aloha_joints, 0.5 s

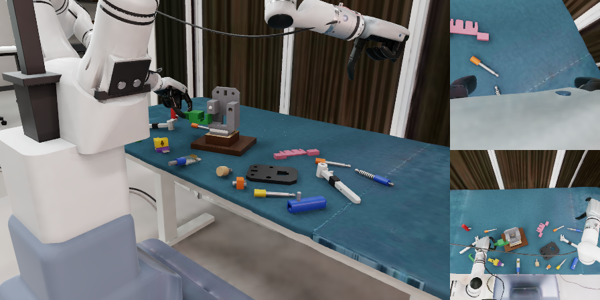R joints 52 -64 37 -103 8 80 -54, 546 -347 271, 50 29 -81, 80 -51 31, 106, tips -15 67 144, -23 161 147, -24 69 86, -40 74 73, -55 78 62. L joints -45 -91 -23 -111 12 83 46, 412 177 87, 15 -47 -87, 95 30 0, 17, tips -13 97 116, 3 116 149, 10 72 83, 28 75 80, 45 79 71. Camera -314 -648 377, 70 63 -35, 67 -74 0
[-0.778, -1.588, -0.401, -1.937, 0.214, 1.447, 0.797, 0.16, -0.013, 0.097, 0.116, 0.003, 0.116, 0.149, 0.010, 0.072, 0.083, 0.028, 0.075, 0.080, 0.045, 0.079, 0.071, 0.910, -1.117, 0.648, -1.793, 0.135, 1.395, -0.951, 1.00, -0.015, 0.067, 0.144, -0.023, 0.161, 0.147, -0.024, 0.069, 0.086, -0.040, 0.074, 0.073, -0.055, 0.078, 0.062]

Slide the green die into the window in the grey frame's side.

[-0.805, -1.613, -0.420, -1.921, 0.193, 1.464, 0.810, 0.00, -0.013, 0.097, 0.116, 0.003, 0.116, 0.149, 0.010, 0.072, 0.083, 0.028, 0.075, 0.080, 0.045, 0.079, 0.071, 0.910, -1.117, 0.648, -1.793, 0.135, 1.395, -0.951, 1.00, -0.015, 0.067, 0.144, -0.023, 0.161, 0.147, -0.024, 0.069, 0.086, -0.040, 0.074, 0.073, -0.055, 0.078, 0.062]
